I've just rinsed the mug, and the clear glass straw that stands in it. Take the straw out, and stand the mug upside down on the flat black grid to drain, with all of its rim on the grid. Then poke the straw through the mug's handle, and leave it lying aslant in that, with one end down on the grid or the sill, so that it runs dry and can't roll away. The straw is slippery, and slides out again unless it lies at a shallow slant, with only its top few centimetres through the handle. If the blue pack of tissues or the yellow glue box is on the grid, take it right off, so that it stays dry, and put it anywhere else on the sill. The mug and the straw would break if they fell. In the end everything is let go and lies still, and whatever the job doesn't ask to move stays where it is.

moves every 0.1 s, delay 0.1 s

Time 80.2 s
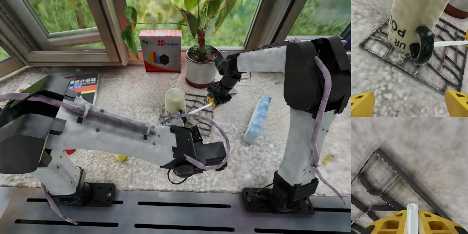C553 R540633369477597511553522418009 L505615321497557582593470523069

R487490484
R485492483501502501500
R486492483
R489492485501502502500
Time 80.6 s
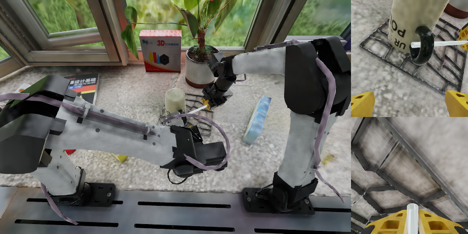C553 R534632365476597511553522418009 L505615321497557582593470524069

R494492489501502502500
R500496493502502502500
R503499495502502502500
R504501494
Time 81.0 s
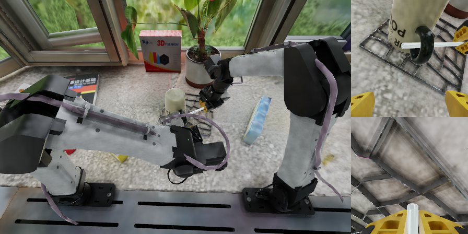C553 R532633363475596511551522417009 L505615321497557582593470524069

R504498495
R504499495
R505501495
R505503494500500501500
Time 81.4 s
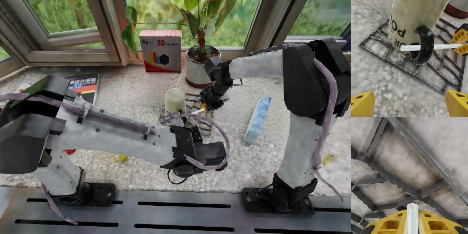C553 R532635362475596511551523417009 L505615321497557582593470524069

R505503494
R505501495
R506501495
R506501494
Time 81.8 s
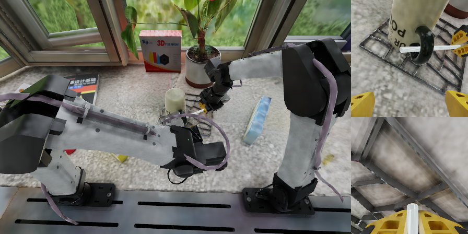C553 R532635362475596511551523417009 L505615321497557582593470524069

R506501495
R506500495
R505500495
R504500495
R503500497
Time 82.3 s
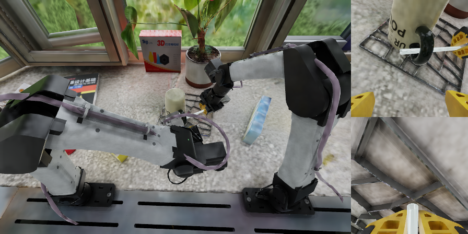C553 R532636361474596511551524417009 L505615321497557582593470524069

R503500499
hold
hold
hold
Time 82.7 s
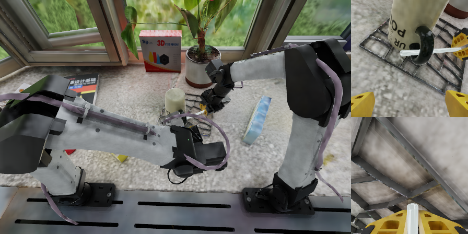C553 R532636360473596511551523417009 L505615321497557582593470524069

hold
R501500501501500500514
R501500501501500500505
R501500500500500500535
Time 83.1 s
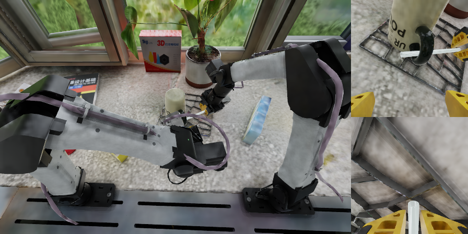C553 R532635360473596511551524417017 L505615321497557582593470524069

R500501500500500500531
R500503500499500499517
R501505499
R501505499
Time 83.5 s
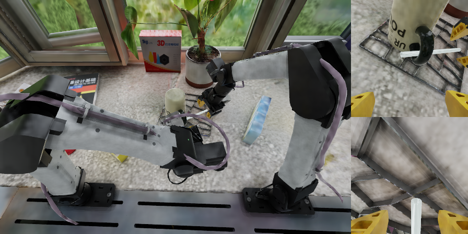C553 R532634361472595512551526418048 L505615321497557582593470524069

R500504500
R502492500
R504480499
R505468505
R504455515506500502500
R502446522509500503500
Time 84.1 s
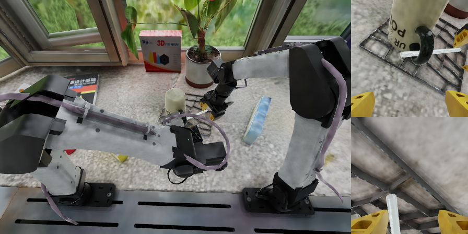C553 R535633356476597503551515416048 L505615321497557582593470524069

R502441522510500504500
R500453519509500504500
R497467516509499504500
R496477511507499503500
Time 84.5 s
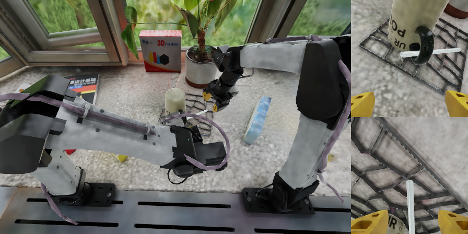C553 R537623360476597507551519416048 L505615321497557582593470524069

R495480509506499503500
R495480509506500503500
R495480510507500503500
R495482508506500503500
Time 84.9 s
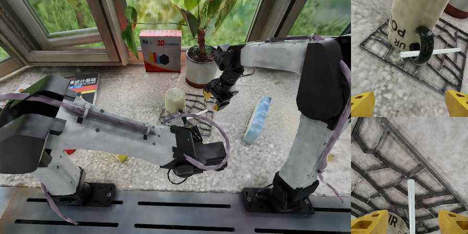C553 R537622360476597507551519416048 L505615321497557582593470524069

R496486506504500502500
R497493504
R498499501
hold
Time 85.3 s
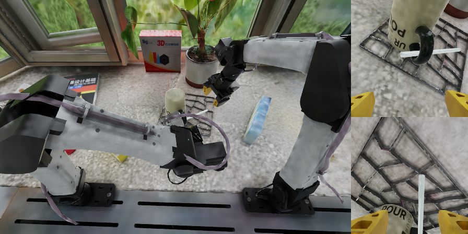C553 R537617363474596512551524417048 L505615321497557582593470524069

hold
hold
hold
hold
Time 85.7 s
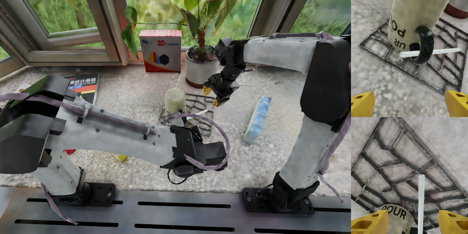C553 R537617363474596512551524417048 L505615321497557582593470524069

hold
hold
hold
hold
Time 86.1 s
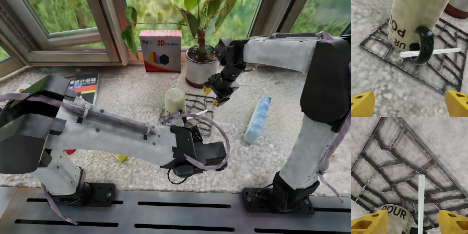C553 R537617363474596512551524417048 L505615321497557582593470524069

hold
hold
hold
hold
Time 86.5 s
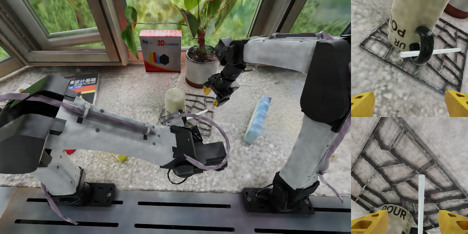C553 R537617363474596512551524417048 L505615321497557582593470524069

done
